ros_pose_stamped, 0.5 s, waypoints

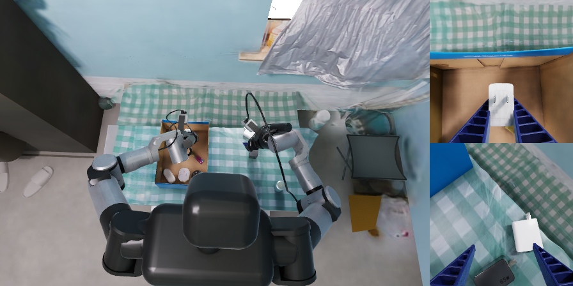R 461 -165 97, 36 44 -82, 78 -63 0, 80. L 461 130 96, 51 -6 -86, -3 -100 5, 28. Camera 27 -12 1341, 30 1 -95, 3 -100 0
right_pose: {position: {x: 0.4614, y: -0.1647, z: 0.0966}, orientation: {x: -0.861, y: -0.413, z: -0.270, w: 0.128}}
right_gripper: {position: 0.0799}
left_pose: {position: {x: 0.4612, y: 0.1304, z: 0.0960}, orientation: {x: 0.964, y: -0.007, z: 0.264, w: 0.027}}
left_gripper: {position: 0.0282}

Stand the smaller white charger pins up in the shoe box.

right_pose: {position: {x: 0.4844, y: -0.1819, z: 0.0694}, orientation: {x: -0.869, y: -0.413, z: -0.258, w: 0.086}}
right_gripper: {position: 0.0805}
left_pose: {position: {x: 0.4684, y: 0.1430, z: 0.0597}, orientation: {x: 0.961, y: -0.004, z: 0.277, w: 0.004}}
left_gripper: {position: 0.0000}
